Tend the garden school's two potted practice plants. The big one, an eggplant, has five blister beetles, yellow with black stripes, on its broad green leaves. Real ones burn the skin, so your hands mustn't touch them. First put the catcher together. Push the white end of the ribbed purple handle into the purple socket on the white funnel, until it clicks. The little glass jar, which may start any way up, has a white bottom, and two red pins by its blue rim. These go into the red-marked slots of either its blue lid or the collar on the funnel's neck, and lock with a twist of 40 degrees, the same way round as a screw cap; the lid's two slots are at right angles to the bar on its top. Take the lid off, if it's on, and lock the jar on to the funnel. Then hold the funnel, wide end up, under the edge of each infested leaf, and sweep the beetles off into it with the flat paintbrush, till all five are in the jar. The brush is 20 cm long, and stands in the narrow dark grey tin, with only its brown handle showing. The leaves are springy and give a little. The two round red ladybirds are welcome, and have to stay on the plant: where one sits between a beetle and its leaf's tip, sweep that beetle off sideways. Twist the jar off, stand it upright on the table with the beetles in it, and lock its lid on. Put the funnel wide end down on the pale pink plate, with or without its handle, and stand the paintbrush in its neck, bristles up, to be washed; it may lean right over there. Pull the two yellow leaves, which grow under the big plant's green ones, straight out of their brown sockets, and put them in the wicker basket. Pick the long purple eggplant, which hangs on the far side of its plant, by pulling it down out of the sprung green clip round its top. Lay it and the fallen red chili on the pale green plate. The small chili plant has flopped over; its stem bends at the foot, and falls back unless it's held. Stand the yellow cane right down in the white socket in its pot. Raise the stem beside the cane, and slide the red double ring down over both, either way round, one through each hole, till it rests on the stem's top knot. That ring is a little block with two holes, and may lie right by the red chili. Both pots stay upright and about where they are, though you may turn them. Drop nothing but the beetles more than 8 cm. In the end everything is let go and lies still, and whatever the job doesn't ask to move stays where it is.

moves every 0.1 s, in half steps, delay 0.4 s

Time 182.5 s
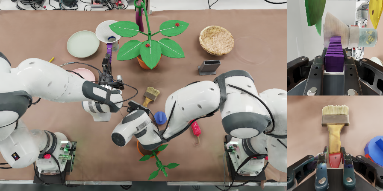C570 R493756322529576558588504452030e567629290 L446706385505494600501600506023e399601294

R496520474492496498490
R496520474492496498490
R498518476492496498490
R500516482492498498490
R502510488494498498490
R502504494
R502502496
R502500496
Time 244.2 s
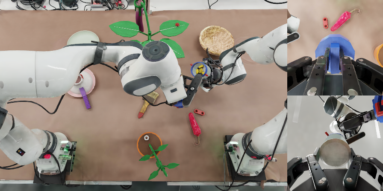C570 R557667338443422473500533406065e625617328 L533682314537593496453514413015e396598288

L494396500484450486490
L494418508484450486490
L496434516484450486490
L500456528484448486490
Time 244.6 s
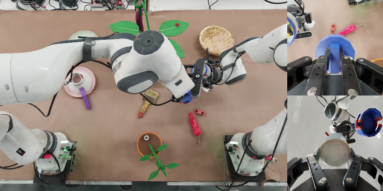C570 R557667338443422473500533406065e625617328 L535663314545589501481511402015e392595282

L504470538488448486490
L506478544490448486490
L510484546490450486490
L514488544488450486490
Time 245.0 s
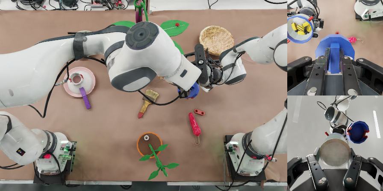C570 R557667338443422473500533406065e625617328 L537651315550586506507503400015e389594279

L516492544488452486490
L514496534492466488490
L516496530492470488490
L516494528492474490490
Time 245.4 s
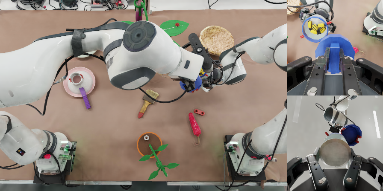C570 R557667338443422473500533406065e625617328 L538648320553584514530497405015e389594279

L516492526494474490490
L516490520494480492490
L518490518494482492490
L518490518494482492490
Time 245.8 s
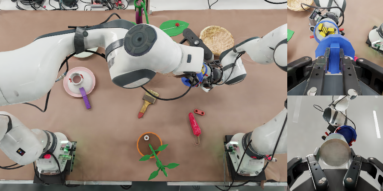C570 R557667338443422473500533406065e625617328 L540648325554581522551490415015e390595280

L518490518496482492490
L518490514496484494490
L516490510496488494490
L514492506496492496490
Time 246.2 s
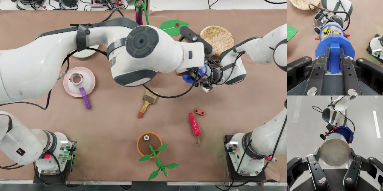C570 R557667338443422473500533406065e625617328 L540648329553580526560486421015e391595282

L512492504
L510494502
L508494500
L508494500
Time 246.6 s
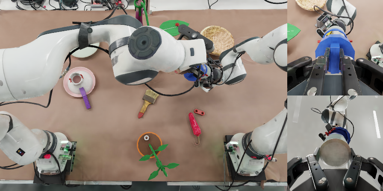C570 R557667338443422473500533406065e625617328 L542647331553580529566483427015e392596283

L506494500
L506494500
L506494500
L506494500
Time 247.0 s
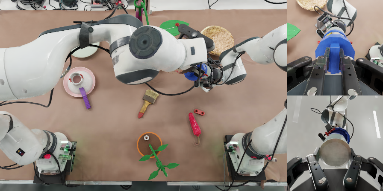C570 R557667338443422473500533406065e625617328 L542647331553579529567482428015e392596283

L506494500
L506494500
L506496500
hold
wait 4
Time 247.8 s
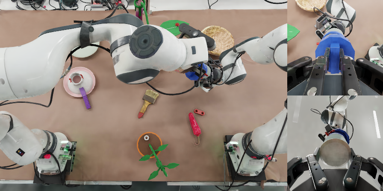C570 R557667338443422473500533406065e625617328 L543646331554579529567481428015e393596284

L500502502
L502504504502500498490
L506508508
L508510512
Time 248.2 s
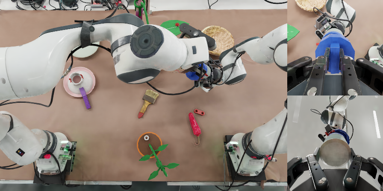C570 R557667338443422473500533406065e625617328 L543646331554579529567481428015e393596284

L512510512
L514510512500502494490
L514506510500502494490
L512504506500502494490
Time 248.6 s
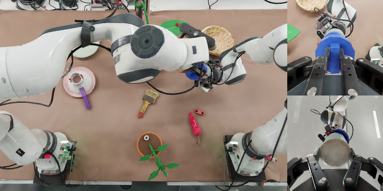C570 R557667338443422473500533406065e625617328 L543647332553579530567482428015e393596284

L508500504
L506498502
L504496500
L504496500
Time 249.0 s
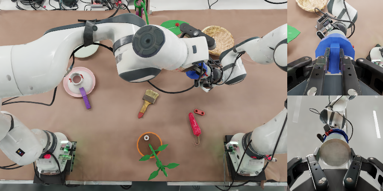C570 R557667338443422473500533406065e625617328 L544649334553579530567481428015e394597285

L504496500
L504496500
L504496500
hold
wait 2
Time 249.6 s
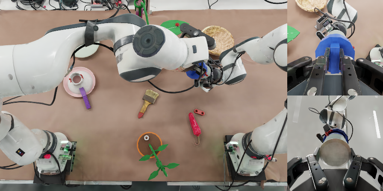C570 R557667338443422473500533406065e625617328 L545649334554579530567481428015e394597286

L498504502
L498504500
L496504500
L496504500
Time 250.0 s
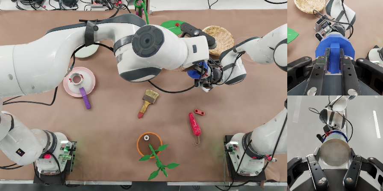C570 R557667338443422473500533406065e625617328 L545648334555578530567480428015e394597286

L496502500
L496502500
L496502500
L496502500
L496502500
L496502500
L496502500
L496502500
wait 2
L496498502
L496498502
L496498502
L496498500
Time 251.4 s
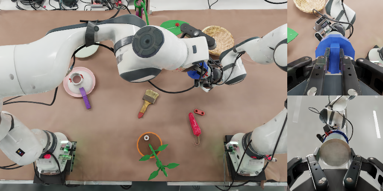C570 R557667338443422473500533406065e625617328 L545649334555578529566480428015e395597286

hold
L498500502
L500502502
L504508504
L508514506
L514520508
L520526510
L520522508
L522524508498496498490
L522526508
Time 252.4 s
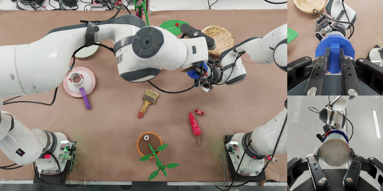C570 R557667338443422473500533406065e625617328 L545650334555578530566481428015e395597286

L520524508
L520524506
L522524508
L520520506496496500490
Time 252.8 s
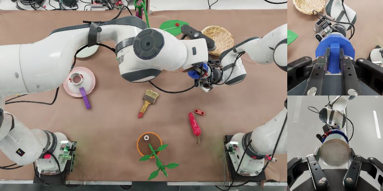C570 R557667338443422473500533406065e625617328 L546651335556577530565481427015e395598287

L520518506496496500490
L518516506496496500490
L518514504496496500490
L516512504496494500490
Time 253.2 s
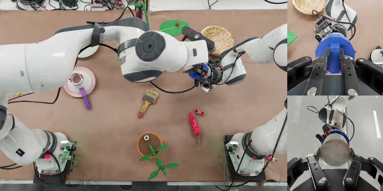C570 R557667338443422473500533406065e625617328 L548654336556577530565481427015e397598288

L514510504496494500490
L514510502496494500490
L514510502496494500490
L514510502496494500490
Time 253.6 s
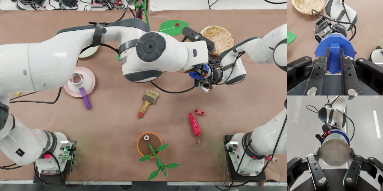C570 R557667338443422473500533406065e625617328 L548655336556577530565481426015e397599289

L514510502496496500490
L514510502496496500490
L514510502496496500490
L514510502496496500490
L514510502496496500490
L514510502496496500490
L514510502496496500490
L514510502
L514510502
L514510502
L514510502498502502490
L514510502502506504490
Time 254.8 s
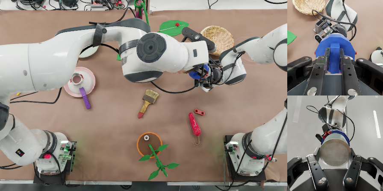C570 R557667338443422473500533406065e625617328 L548655336556577531566481427015e397599289

L514510502510516508490
L516510500516526512490
L516510500522536516490
L514512500524540518490
L514512498526542520490
L514512498526544520490
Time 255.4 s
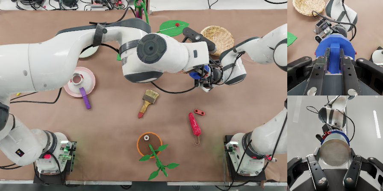C570 R557667338443422473500533406065e625617328 L549654336556576531564484425015e397599289

L514512498526544520490
L514512498526544520490
L514512498524544518490
L512512500524544518490
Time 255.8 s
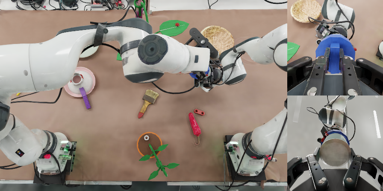C570 R557667338444422473500533406065e625617328 L549654336556576532552497415015e398599289

L512514500524542518490
L512512498524542518490
L512512498518534514490
L510512500514528512490
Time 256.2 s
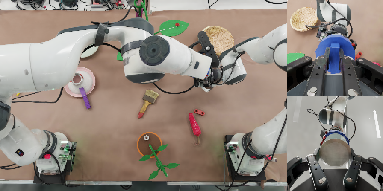C570 R557667338444422473500533406065e625617328 L550654335556576531531515406015e398599289

L510512502508520508490
L510512502506516508490
L510512502504512506490
L510512502504512506490
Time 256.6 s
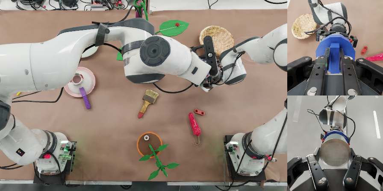C570 R557667338444422473499534406065e625617328 L550654335556577531514528405015e398599290

L508508502500506504490
L504504500496502502490
L504504500
L504504500
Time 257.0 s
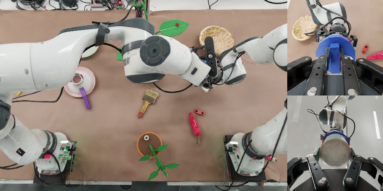C570 R557667338444422473498534406065e625617328 L550654335557577530511529405016e398599290

L504504500
L504504500
L504506500
L504506500
L504506500
L504506502
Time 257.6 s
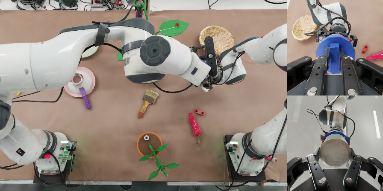C570 R557667338444422473499533406065e625617328 L550654335556577530512529405016e398599290

R498500500500500498514 L504506502
L504506500
L504506500
R500500500502502498496 L504504502
R504504504502506500488 L504498500
R508508510500508498489 L504490500
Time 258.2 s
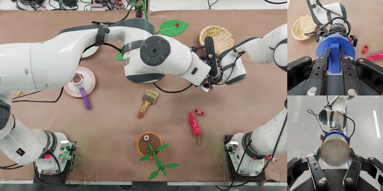C570 R557667338444422473500533406067e625617328 L550654335556577530512529405016e398599290

R508512512500508498500 L504484500
R508514512498508498500 L504482498
R508514512498508498500 L504482498
R510514512498508498500 L504482498
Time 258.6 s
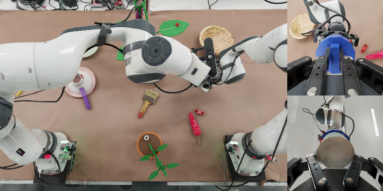C570 R556665336445422470503534406066e624616327 L550657335556578529512528405015e399600291

R510514512498508498500 L504482498
R508514512498510498500 L504482498
R508514512498510498500 L502484498
R510514512498510498514 L500490500
R510514512498510498514 L500496500
R510514512498510498514
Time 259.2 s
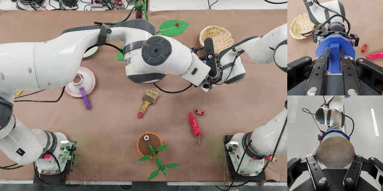C570 R556665336445422470503534406067e624616327 L550657335556578529511528405015e399600291

R508512512500510498500
R508512514500510500500
R510512514500510500500
R510510514500508500500
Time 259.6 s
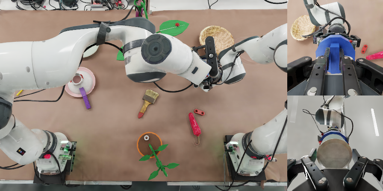C570 R556665336445422470503534406080e624616327 L550655335556577529510529405015e399600291

R510510514500508500500
R510510514500508500500
R510510514500508500500
R510510514500508500500
R510510512500508500505
R506510508500508500505
R504508504
R500506500
